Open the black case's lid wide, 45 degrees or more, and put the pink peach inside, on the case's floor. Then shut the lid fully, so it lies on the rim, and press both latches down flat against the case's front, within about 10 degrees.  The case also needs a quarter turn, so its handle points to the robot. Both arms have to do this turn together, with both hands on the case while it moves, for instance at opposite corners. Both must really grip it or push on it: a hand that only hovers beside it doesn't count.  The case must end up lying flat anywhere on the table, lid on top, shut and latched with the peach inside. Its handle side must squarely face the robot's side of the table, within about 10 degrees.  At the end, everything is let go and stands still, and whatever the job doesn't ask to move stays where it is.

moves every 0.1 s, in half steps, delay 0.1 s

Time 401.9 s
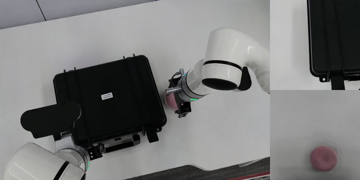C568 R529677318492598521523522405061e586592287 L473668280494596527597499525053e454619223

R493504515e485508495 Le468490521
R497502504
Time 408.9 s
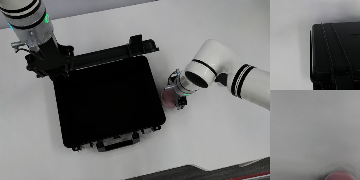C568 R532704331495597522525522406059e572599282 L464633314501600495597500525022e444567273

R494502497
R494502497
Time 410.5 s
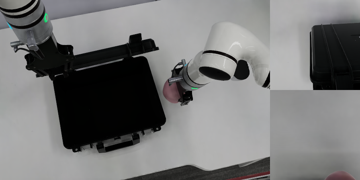C568 R532677325493597525524526406059e587593287 L464633314502600496597500525022e444567273

R512458488
R507482495e509506496
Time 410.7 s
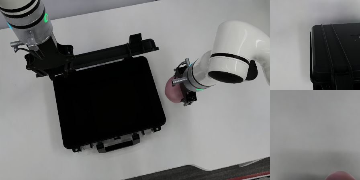C568 R533674324493596526524527407059e589592287 L464633314502600496597500525022e444567273

R502496498e501510494
R501504496
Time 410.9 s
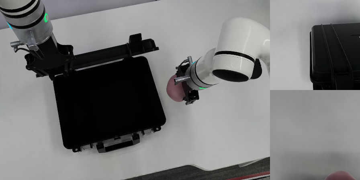C568 R533672324493596527524528407059e589592287 L464633314502600496597500525022e444567273

R499504496
R499502496
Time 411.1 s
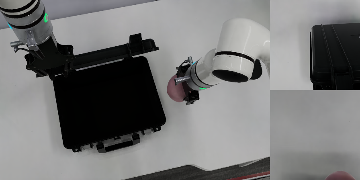C568 R534672324493596527524527407059e589592287 L464633314502600496597500525022e444567273

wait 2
R489502496
R477502492
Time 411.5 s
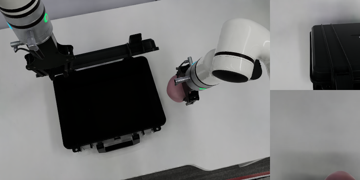C568 R533672324493596526524527407059e589592287 L464633314502600496597500525022e444567273

R448500487
R426500481
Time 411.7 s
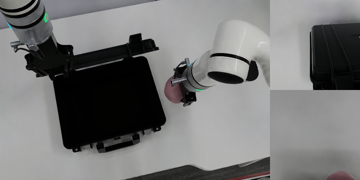C568 R531672323493596526523527407059e586593287 L464633314502600496597500525022e444567273

R395500473
R380500468
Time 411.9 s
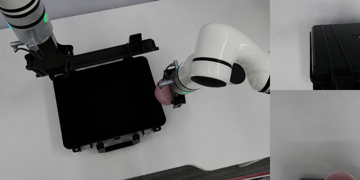C568 R521672321494596526523527406059e577592287 L464633314502600496597500525022e444567273

R389526474
R411554484
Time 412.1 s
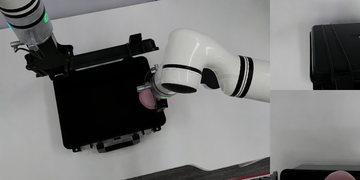C568 R512673319493596526523527407059e569592286 L464633314502600496597500525022e444567273

R456576498
R479582506
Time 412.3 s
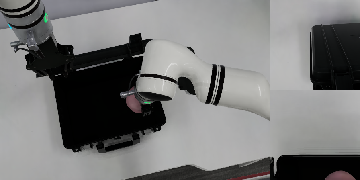C568 R505679319493596526524527407059e562593284 L464633314502600496597500525022e444567273

R498570510
R501554506
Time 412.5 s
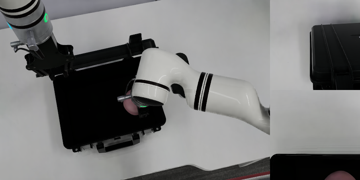C568 R505689320493596526524527407059e558595281 L464633314502600496597500525022e444567273

R503542507
R507538507
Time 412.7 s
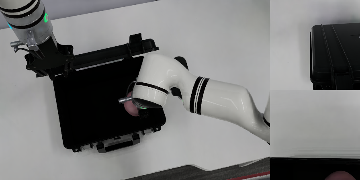C568 R505693321493596526524527407059e557596279 L464633314502600496597500525022e444567273

R505532505e488496498
R504528503e486494498
